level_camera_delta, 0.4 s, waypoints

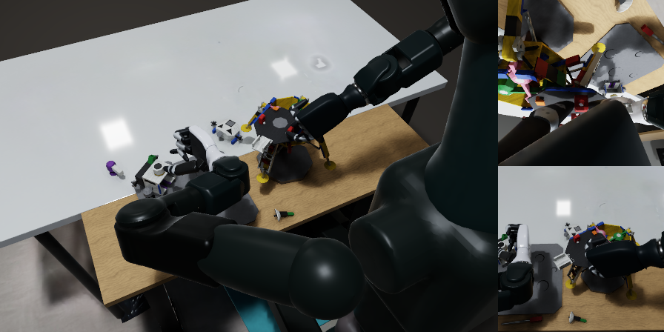R 95 673 647, -58 77 26, -43 -2 -90, 15, tips -31 64 213, -23 97 206, -28 67 143, -46 80 131, -69 89 130. L -198 777 650, -84 49 22, 23 -5 97, 41, tips 5 61 219, 0 122 214, 16 73 153, 34 84 140, 58 94 142. Camera 901, 0 78 63, 100 0 0

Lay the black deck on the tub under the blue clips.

R500505500500500500485t500500500i500500500 L501517498500500500499t500500500i500499500m500500500
